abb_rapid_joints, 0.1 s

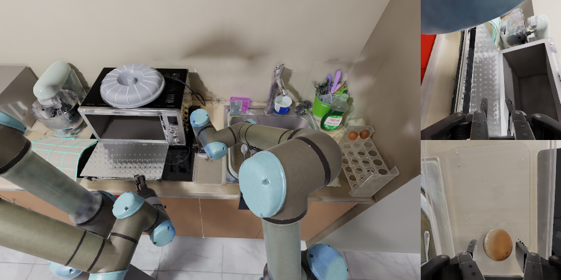R joints 118 -64 103 -134 -98 33, 492 -16 203, 13 -9 -99, 8 99 -8, 54. L joints -11 -106 143 -67 -50 -55, 288 263 308, 76 53 -37, 43 0 90, 24. Camera -126 -48 1101, 62 2 -78, 3 -100 0
T_ROB_R: MoveAbsJ [118.2,-64.4,103.2,-133.5,-98.5,32.9], vmax, fine, tool0;
T_ROB_R: g_MoveTo 53.8;
T_ROB_L: MoveAbsJ [-11.1,-106.3,143.3,-67.1,-50.1,-54.8], vmax, fine, tool0;
T_ROB_L: g_MoveTo 24.4;

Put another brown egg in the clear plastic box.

T_ROB_R: MoveAbsJ [115.1,-70.3,104.4,-129.1,-98.5,31.2], vmax, fine, tool0;
T_ROB_R: g_MoveTo 53.3;
T_ROB_L: g_MoveTo 24.6;
